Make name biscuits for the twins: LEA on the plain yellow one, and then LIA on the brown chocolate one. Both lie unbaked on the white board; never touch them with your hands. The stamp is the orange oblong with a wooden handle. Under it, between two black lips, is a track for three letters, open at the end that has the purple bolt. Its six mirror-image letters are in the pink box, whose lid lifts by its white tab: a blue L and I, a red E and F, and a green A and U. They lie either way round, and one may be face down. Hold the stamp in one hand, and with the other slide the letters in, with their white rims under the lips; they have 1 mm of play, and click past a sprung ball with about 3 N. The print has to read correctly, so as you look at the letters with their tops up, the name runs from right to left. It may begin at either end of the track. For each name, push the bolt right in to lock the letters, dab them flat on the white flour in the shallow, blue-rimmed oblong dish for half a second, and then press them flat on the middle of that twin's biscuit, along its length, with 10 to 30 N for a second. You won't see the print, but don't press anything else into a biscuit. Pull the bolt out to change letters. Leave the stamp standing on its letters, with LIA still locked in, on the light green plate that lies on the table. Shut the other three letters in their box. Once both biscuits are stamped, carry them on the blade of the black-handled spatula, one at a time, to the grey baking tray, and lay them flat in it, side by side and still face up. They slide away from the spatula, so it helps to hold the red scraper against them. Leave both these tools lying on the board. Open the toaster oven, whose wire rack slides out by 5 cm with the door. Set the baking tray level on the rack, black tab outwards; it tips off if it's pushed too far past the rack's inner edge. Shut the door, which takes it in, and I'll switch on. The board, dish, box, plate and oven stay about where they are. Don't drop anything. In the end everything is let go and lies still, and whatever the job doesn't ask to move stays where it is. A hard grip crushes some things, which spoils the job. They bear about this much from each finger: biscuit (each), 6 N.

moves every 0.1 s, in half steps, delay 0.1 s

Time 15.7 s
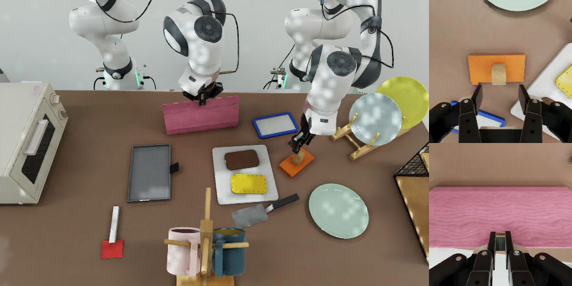C554 R493688428496597525402501481013e414586491 L576700392499600501423500436054e600584498

R485514430530502506490 L502502494
R483514432528502506490 L500502494
R481514432526502508490 L498502496
R479514434526500508490 L498502496
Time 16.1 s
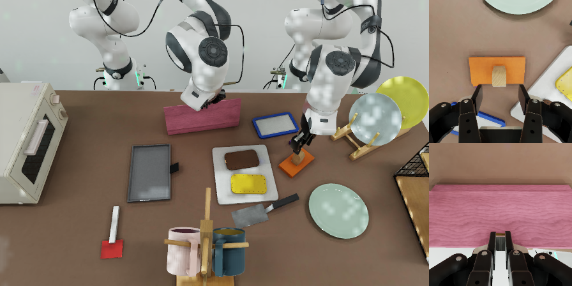C554 R494688424495592539402502481013e417591478 L577700392500600501424501435054e600584498

R477514434526500508490
R477518434524502508490
R477520436522502510490
R477522438520502510490
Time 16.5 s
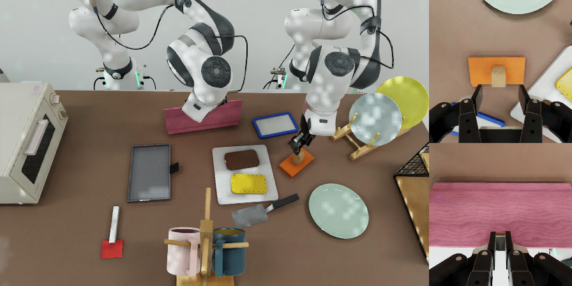C554 R495687421493587549402503481013e419597468 L576701391500600501424501435054e600584497

R477524440518502510490
R477524442518502510490
R475526444516502512490
R475526444516502512490
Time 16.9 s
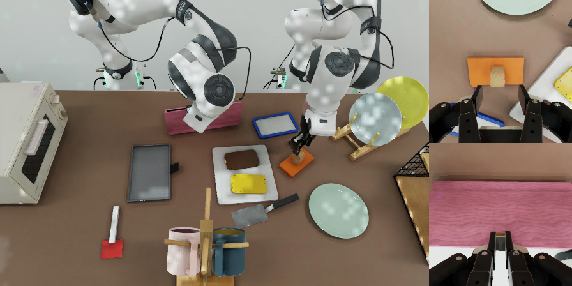C554 R496687418492582557402504480013e421603461 L576700391500600500424500435054e600584497

R473526446516502512490
R473526446518504512490
R471526448518504514490
R471526448518504514490
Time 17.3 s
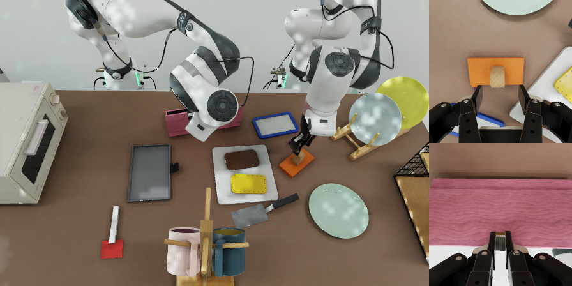C554 R497687415491577564402505480013e424611454 L576700391500600500424500435054e600584497

R471528454514504514490
R471528460508504512490
R469526463504504512490
R467524467502504512490
